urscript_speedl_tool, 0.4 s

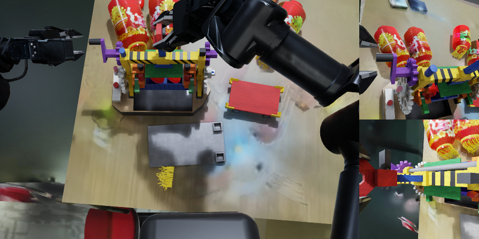R -47 780 397, -69 72 0, 0 0 -100, 50. L -267 858 411, 51 75 42, 0 49 -87, 35. Camera 1162, 0 97 24, 100 0 0

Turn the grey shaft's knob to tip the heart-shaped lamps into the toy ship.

speedl(in_tool([0.000, 0.000, 0.000, 0.00, 0.00, 0.00]), a=5) # right
rq_move(239) # right
speedl(in_tool([-0.003, -0.009, 0.004, 0.01, 0.00, 0.03]), a=5) # left
rq_move(169) # left
